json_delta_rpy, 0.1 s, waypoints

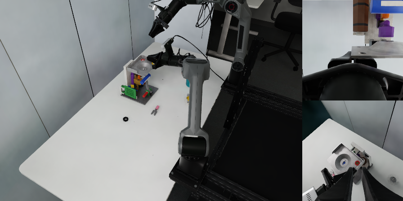R 433 -161 307, 37 63 -68, 70 -67 -24, 15. L 420 -117 196, 98 2 -20, -2 100 -1, 4. Camera -106 758 851, 37 -63 -69, -86 -51 0

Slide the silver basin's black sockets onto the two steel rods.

{"right": {"position": {"x": -0.1, "y": 0.3, "z": 0.1}, "rotation": {"roll": 0.2, "pitch": -0.4, "yaw": -0.4}, "grip": 0.17}, "left": {"position": {"x": 1.1, "y": -0.1, "z": -5.8}, "rotation": {"roll": 0.5, "pitch": -0.2, "yaw": -0.1}, "grip": 0.00}}
